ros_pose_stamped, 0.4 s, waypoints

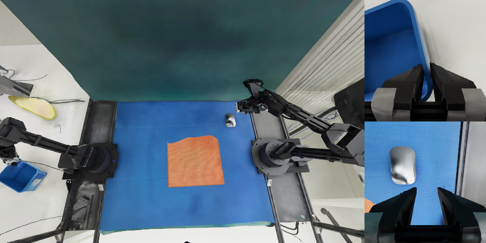R 216 -336 142, 16 0 -99, 1 -100 0, 30. L -2 919 43, -54 18 -82, 61 75 -24, 6. Camera -176 3 944, 40 0 -92, -3 -100 -2
right_pose: {position: {x: 0.2163, y: -0.3357, z: 0.1418}, orientation: {x: 0.997, y: 0.004, z: 0.082, w: 0.001}}
right_gripper: {position: 0.0297}
left_pose: {position: {x: -0.0021, y: 0.9193, z: 0.0429}, orientation: {x: -0.351, y: -0.888, z: 0.016, w: 0.297}}
left_gripper: {position: 0.0059}

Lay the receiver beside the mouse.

right_pose: {position: {x: 0.2156, y: -0.3363, z: 0.1424}, orientation: {x: 0.997, y: 0.002, z: 0.080, w: 0.001}}
right_gripper: {position: 0.0302}
left_pose: {position: {x: -0.0038, y: 0.9232, z: 0.0408}, orientation: {x: -0.357, y: -0.884, z: 0.015, w: 0.303}}
left_gripper: {position: 0.0276}
